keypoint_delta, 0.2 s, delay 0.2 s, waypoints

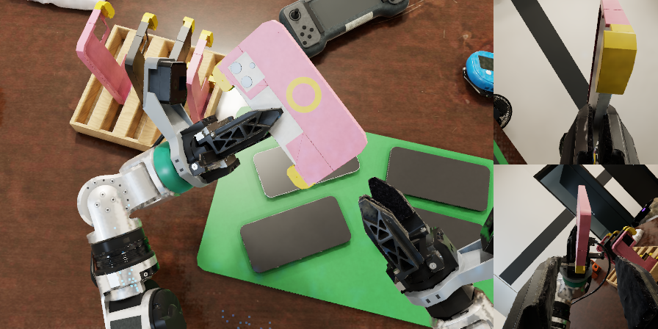R 124 466 122, -61 -29 74, 31 77 56, 46. L 26 447 199, 83 -51 24, -32 -77 -55, 7. Camera 705, 0 95 32, 100 0 0

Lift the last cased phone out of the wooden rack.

R496499502502504505499496498 L501499500502506504497495496
